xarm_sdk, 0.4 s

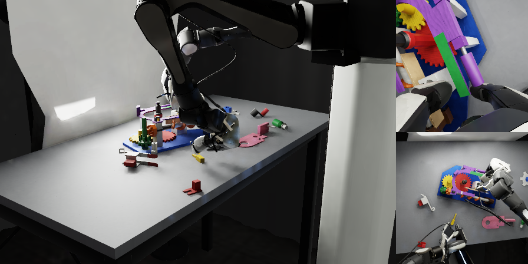R 552 -32 90, -20 31 -93, 75 -57 -35, 22, tips -13 -96 79, -12 -48 84, -23 -74 14, -41 -74 7, -58 -73 -5. L 287 117 40, 66 -3 -75, -23 -96 -16, 27, tips 13 -98 78, 13 -46 78, 18 -72 14, 35 -73 4, 53 -71 -3. Camera -527 1046 492, 64 -71 -31, -74 -67 0
right.set_servo_cartesian([552.0, -32.1, 89.6, -159.4, -6.8, 50.3])
right.set_gripper_position(191)
right.move_thumb(-12.7, -95.9, 79.2)
right.move_index(-12.4, -47.9, 84.1)
right.move_middle(-23.1, -74.3, 14.4)
right.move_ring(-40.8, -74.2, 7.4)
right.move_little(-58.0, -72.7, -4.9)
left.set_servo_cartesian([287.0, 117.1, 40.2, -167.8, -40.1, -21.4])
left.set_gripper_position(243)
left.move_thumb(12.7, -98.1, 78.0)
left.move_index(13.2, -45.6, 77.5)
left.move_middle(18.3, -72.4, 14.1)
left.move_ring(35.2, -72.8, 4.2)
left.move_little(52.6, -71.4, -3.1)

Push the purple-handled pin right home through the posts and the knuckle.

right.set_servo_cartesian([553.7, -17.8, 91.1, -159.1, -7.2, 50.7])
right.set_gripper_position(246)
right.move_thumb(-12.8, -95.1, 79.0)
left.set_servo_cartesian([287.2, 117.1, 40.2, -167.8, -40.1, -21.5])
left.set_gripper_position(298)
left.move_thumb(12.9, -97.2, 77.8)
left.move_index(13.3, -46.4, 77.3)
